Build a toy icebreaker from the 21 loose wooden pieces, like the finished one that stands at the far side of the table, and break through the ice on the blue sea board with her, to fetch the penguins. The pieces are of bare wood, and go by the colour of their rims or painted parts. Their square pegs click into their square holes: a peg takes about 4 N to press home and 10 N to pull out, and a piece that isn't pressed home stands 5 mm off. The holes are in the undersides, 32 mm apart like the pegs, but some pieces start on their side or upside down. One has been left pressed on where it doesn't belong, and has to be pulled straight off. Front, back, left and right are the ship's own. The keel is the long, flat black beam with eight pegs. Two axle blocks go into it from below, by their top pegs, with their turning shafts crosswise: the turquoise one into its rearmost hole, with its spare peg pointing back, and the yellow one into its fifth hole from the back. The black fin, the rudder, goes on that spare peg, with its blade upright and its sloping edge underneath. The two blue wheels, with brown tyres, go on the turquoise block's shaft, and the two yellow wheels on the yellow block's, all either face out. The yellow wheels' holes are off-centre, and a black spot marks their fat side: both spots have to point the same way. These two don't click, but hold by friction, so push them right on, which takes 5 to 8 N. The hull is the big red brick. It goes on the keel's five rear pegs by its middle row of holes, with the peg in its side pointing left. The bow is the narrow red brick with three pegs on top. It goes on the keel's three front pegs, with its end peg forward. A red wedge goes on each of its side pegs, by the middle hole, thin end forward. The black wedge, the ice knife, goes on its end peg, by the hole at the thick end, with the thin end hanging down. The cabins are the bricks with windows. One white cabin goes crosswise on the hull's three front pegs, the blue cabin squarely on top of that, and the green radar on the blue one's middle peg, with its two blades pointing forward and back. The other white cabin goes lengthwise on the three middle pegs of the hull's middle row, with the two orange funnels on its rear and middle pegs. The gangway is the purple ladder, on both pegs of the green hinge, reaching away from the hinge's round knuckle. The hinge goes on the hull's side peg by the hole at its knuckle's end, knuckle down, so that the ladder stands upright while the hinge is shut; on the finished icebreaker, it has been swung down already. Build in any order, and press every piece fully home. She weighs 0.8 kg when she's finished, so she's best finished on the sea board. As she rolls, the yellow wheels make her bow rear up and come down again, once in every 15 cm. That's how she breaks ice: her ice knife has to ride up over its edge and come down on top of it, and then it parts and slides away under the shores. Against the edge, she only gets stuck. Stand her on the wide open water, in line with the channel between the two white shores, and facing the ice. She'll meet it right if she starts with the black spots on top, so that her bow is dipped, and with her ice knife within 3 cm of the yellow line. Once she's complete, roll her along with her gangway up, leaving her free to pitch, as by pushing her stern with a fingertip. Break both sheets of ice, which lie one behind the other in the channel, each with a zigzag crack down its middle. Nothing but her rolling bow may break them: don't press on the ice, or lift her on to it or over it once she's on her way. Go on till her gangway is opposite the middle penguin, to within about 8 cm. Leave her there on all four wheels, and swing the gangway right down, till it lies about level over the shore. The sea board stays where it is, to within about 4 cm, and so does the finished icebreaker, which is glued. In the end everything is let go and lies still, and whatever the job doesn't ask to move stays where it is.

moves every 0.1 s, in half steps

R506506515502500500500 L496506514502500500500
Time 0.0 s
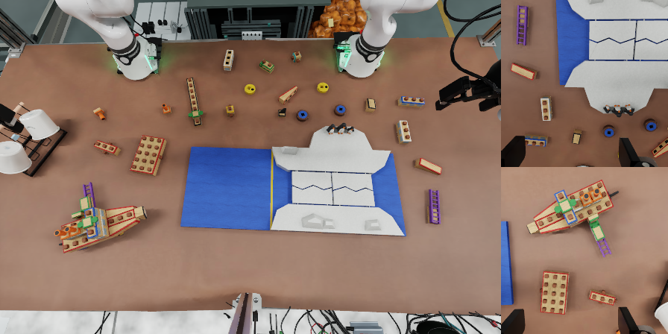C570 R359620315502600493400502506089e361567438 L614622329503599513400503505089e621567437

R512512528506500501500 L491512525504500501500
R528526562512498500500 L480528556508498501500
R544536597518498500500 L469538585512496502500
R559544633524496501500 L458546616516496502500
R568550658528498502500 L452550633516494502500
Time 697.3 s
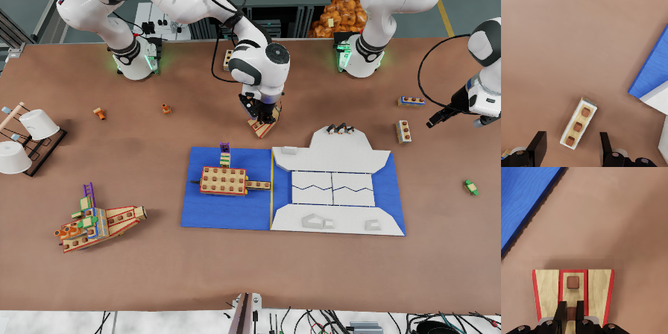C570 R505720379489599498443495582012e414597422 L659693360500600500409500458046e630565458

R499498496500502500512 L394510464502528498475
R499498496500502500512 L350512460502538498491
R499496496 L324516460504544499500
R503468494 L308520470504546499500
R503450496 L303524480504544501500
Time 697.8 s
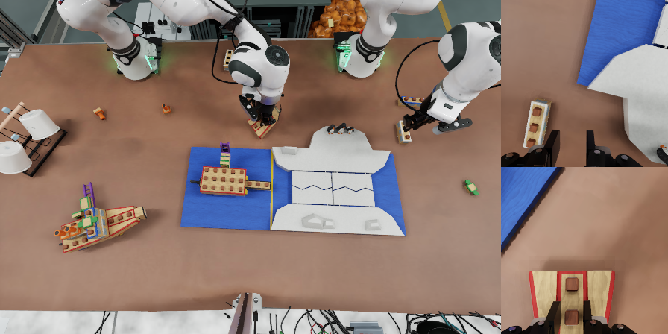C570 R505722379489599499443495582025e414597421 L632693354503600500401503484029e628564457

R503424496 L301526494506542501500
R503398496 L301526506506540501500
R472394498500500500500 L304524520506538501500
R441396500 L302522530506538501500
R387410501504498499500 L307522543508538503500
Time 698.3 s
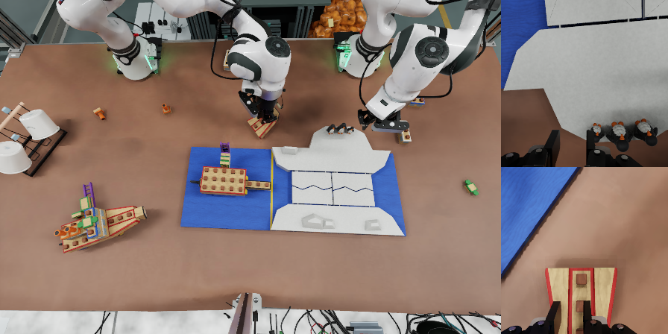C570 R504713376490599496443497582025e411593423 L598695358505600500401505515029e623564454

R340422501504498497500 L309522553508540503500
R306428502507498493500 L327522558508538501500
R288430504505498491500 L343520560508536501500
R281428509505498491500 L370518549508528501500
R280428513503498490500 L394516540508522503500
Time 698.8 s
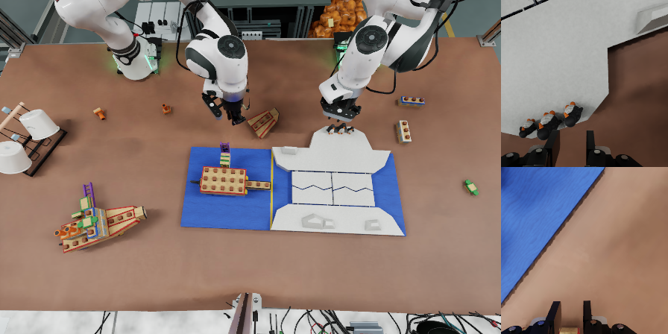C570 R473706372492600499440496580025e393578429 L571697369506600500409505540029e619564453

R286430516503498490500 L396516526508520503500
R290432515501498490500 L388516519510522503500
R298436514502500488500 L354518517510530501500
R305438510500500488500 L324520517512538502500
R331444510500500488500 L299524522514544500500
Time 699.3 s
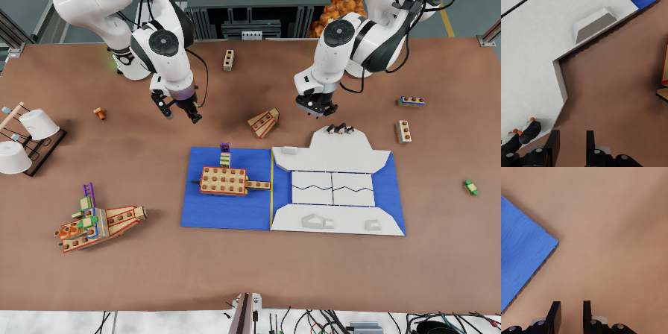C570 R437699370495600501438496578025e374567443 L551697372505600499418505557029e613566448

R355448511500502488500 L287528524514548498500
R397456515499502490500 L291530525517546496500
R429462517499502490500 L299532522515546496500
R461470519499502492500 L328530516513540496500
R483474518499502492500 L351526512513536496500
